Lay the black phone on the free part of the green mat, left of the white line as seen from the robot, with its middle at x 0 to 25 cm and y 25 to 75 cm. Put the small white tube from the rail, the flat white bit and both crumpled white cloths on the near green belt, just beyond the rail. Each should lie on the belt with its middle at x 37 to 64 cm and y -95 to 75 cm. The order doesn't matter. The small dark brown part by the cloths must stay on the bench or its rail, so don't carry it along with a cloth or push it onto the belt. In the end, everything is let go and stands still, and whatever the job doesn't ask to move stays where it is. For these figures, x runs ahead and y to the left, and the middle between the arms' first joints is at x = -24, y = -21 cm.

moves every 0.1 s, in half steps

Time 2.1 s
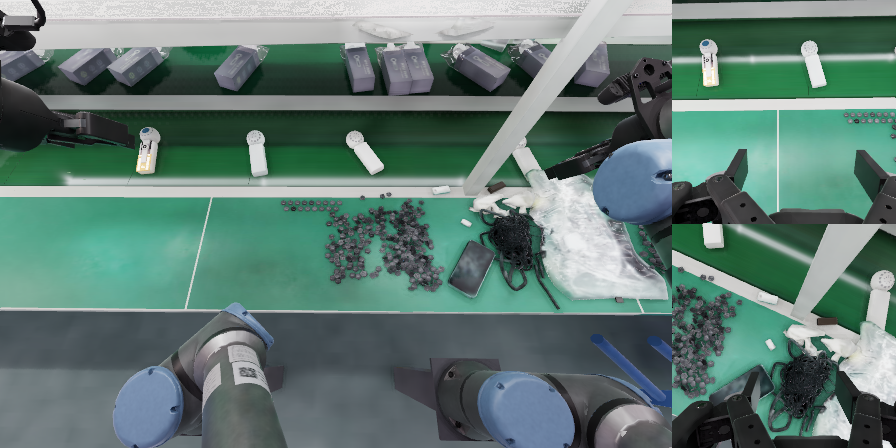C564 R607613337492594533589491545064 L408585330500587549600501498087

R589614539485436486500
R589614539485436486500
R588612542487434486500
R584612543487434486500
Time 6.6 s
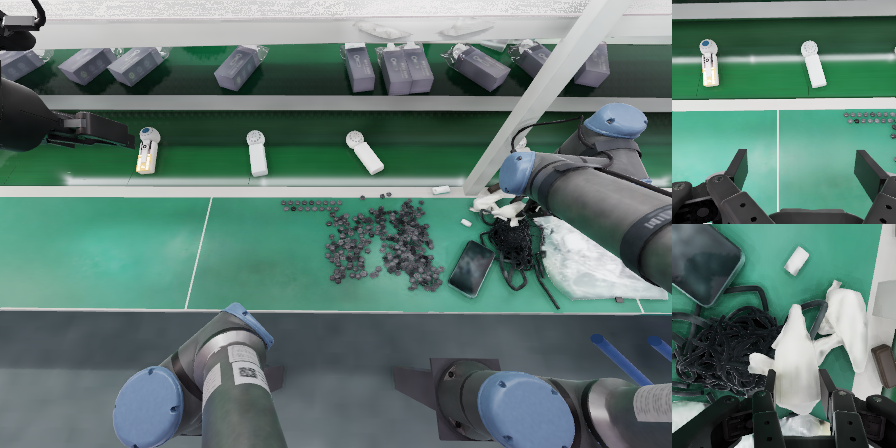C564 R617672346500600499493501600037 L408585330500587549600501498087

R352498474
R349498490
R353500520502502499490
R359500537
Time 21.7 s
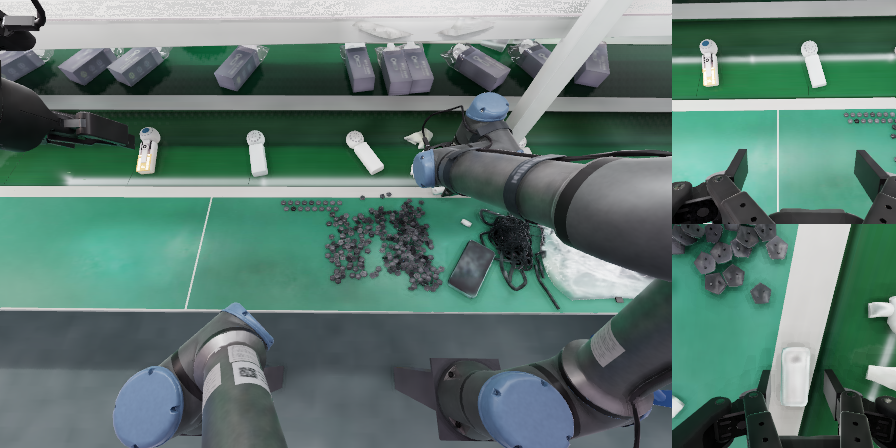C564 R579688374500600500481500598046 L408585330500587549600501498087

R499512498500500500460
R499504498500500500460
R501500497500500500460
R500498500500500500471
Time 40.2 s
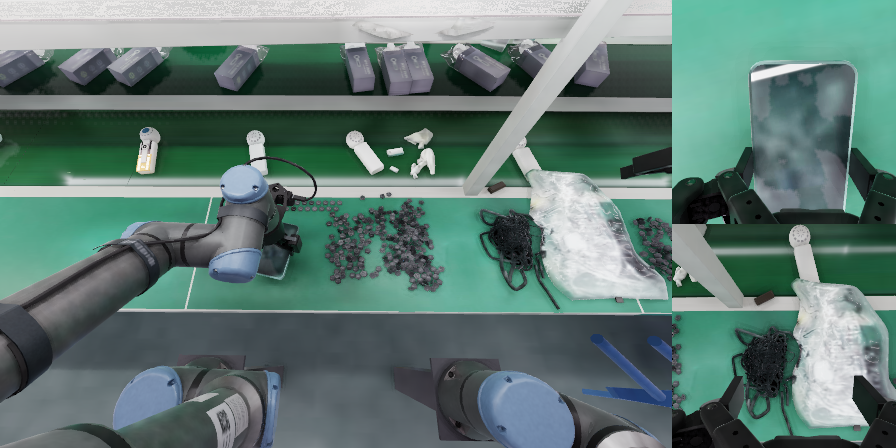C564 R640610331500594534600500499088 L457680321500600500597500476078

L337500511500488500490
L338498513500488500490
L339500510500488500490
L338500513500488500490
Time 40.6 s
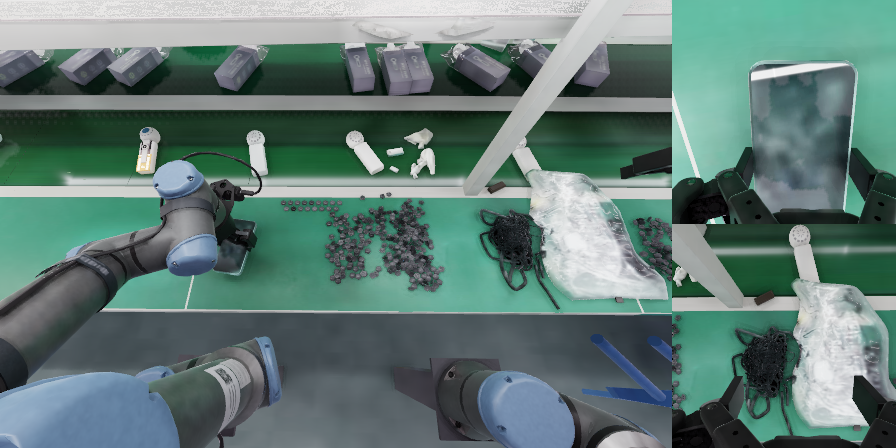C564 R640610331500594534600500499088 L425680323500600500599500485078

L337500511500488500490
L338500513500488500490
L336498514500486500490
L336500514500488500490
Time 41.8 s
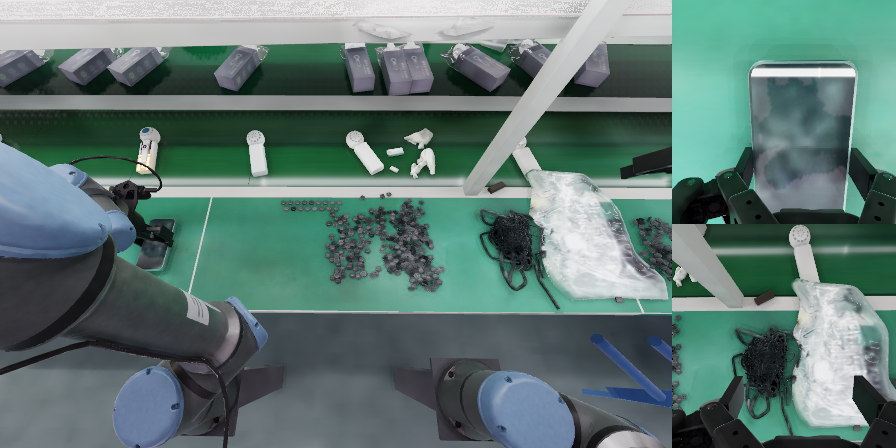C564 R640610331500594534600500499088 L369688327500600500600500499078

L500516500500500500514
L500510500498500501509
L500502500500500500509
L500502500500500500507
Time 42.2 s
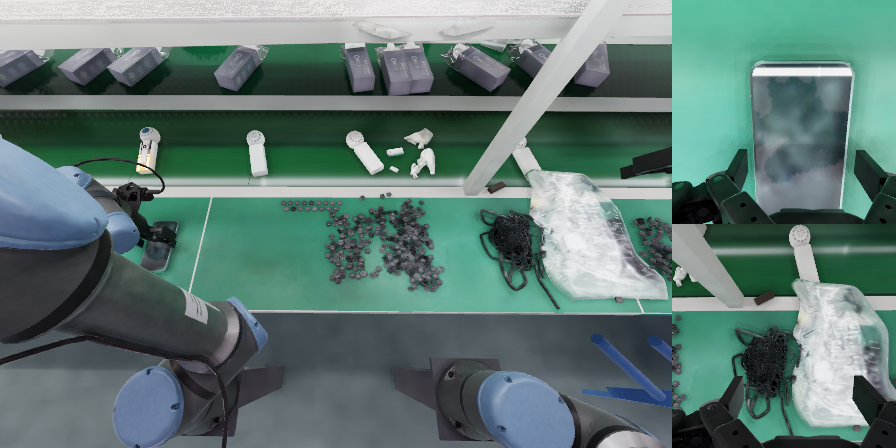C564 R640610331500594534600500499088 L369689327500600500600500499087

hold
hold
hold
L499486498
L499474498
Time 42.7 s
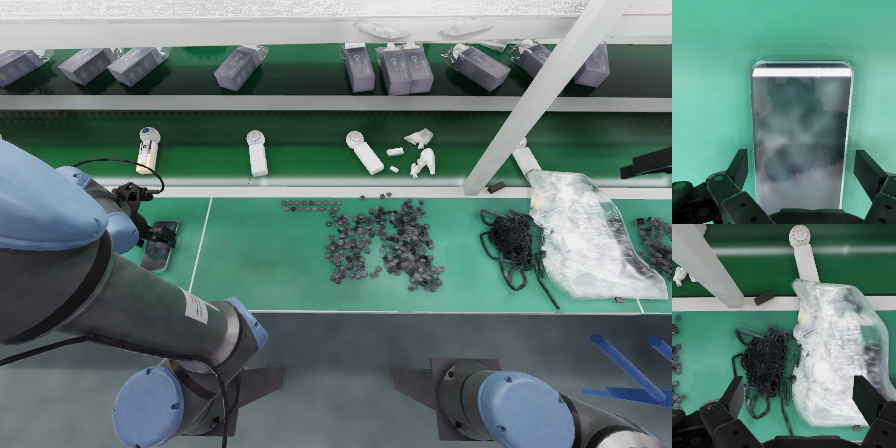C564 R640610331500594534600500499088 L369688327500600500600500499087

L499438496
L499414496
L498380488
L497368480
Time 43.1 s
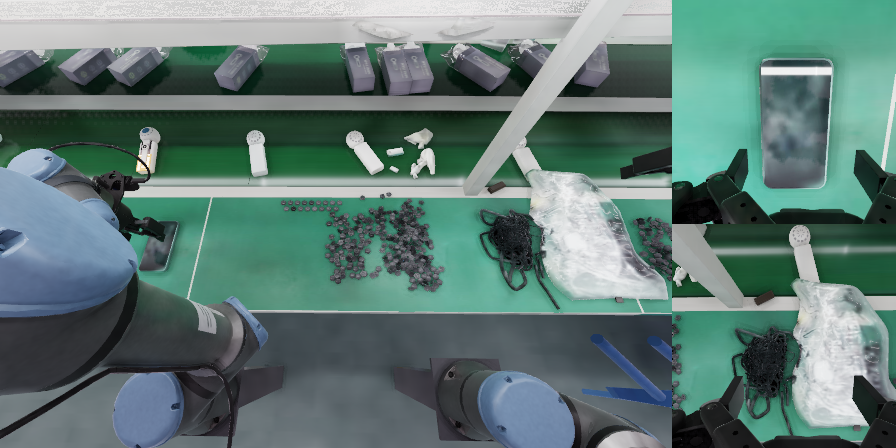C564 R640610331500594534600500499088 L369672325501600500600499499087

L497370473
L497386473
L498422482
L498446488
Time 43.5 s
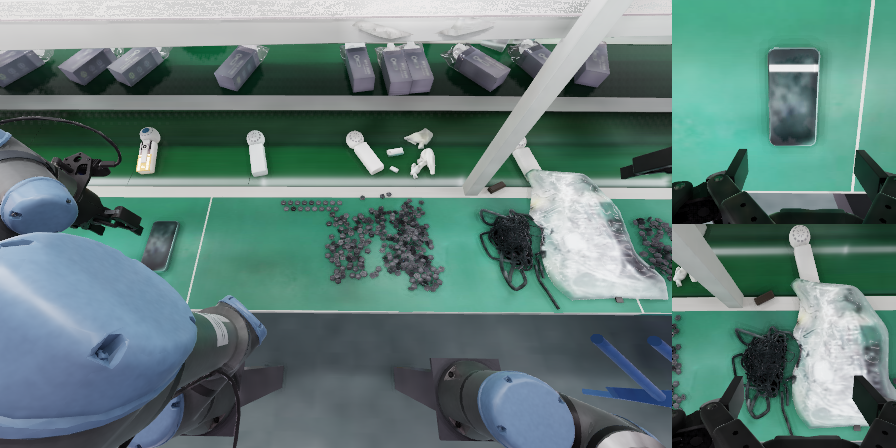C564 R640610331500594534600500499088 L369655321500600500600500499087

L499478496
L499488496
hold
hold
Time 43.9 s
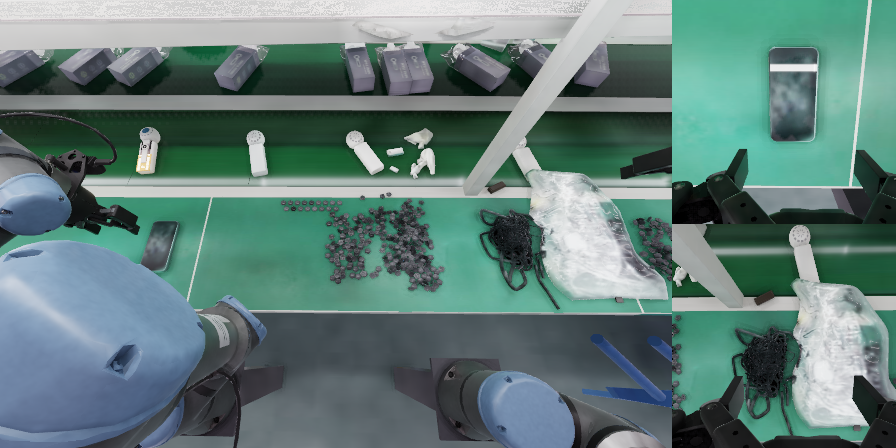C564 R640610331500594534600500499088 L369652321500600500600500499087

hold
hold
hold
hold
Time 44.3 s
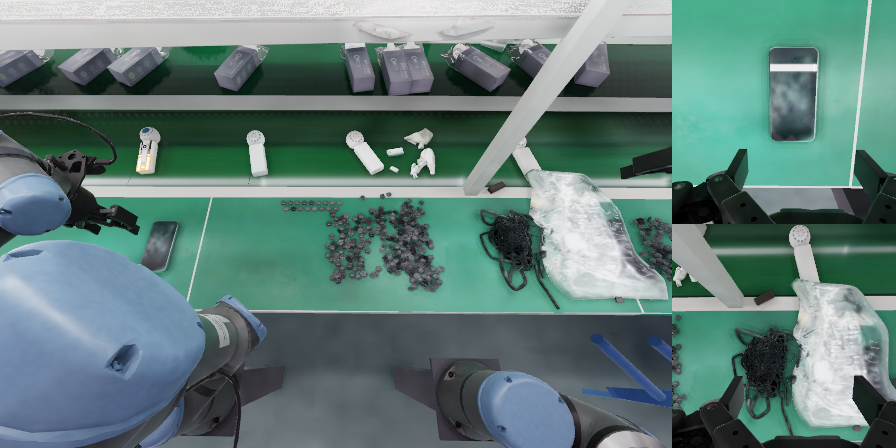C564 R640610331500594534600500499088 L369652321500600500600500499087

hold
hold
hold
hold
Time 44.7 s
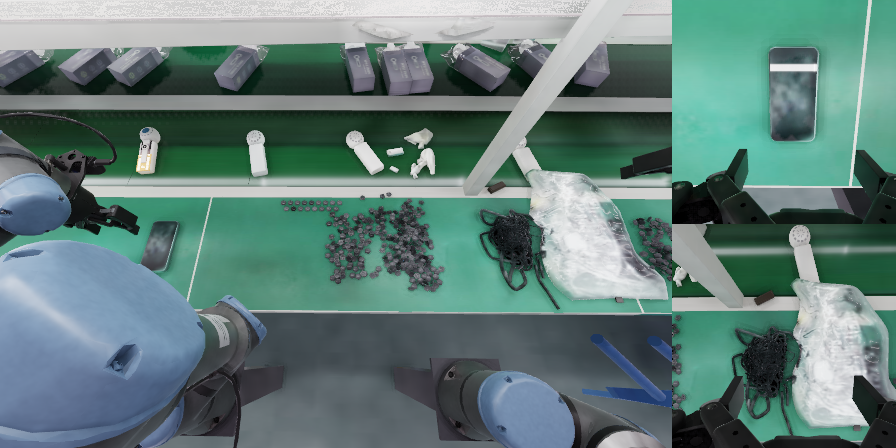C564 R640610331500594534600500499088 L369652321500600500600500499087

hold
hold
hold
hold
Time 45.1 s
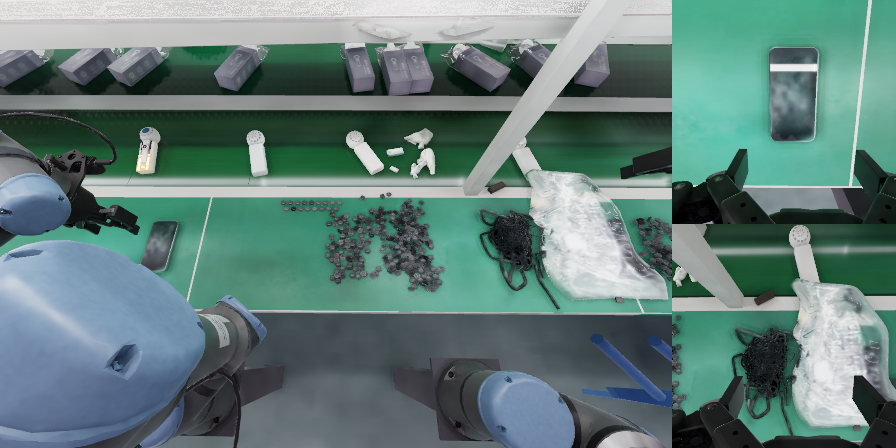C564 R640610331500594534600500499088 L369652321500600500600500499087

done
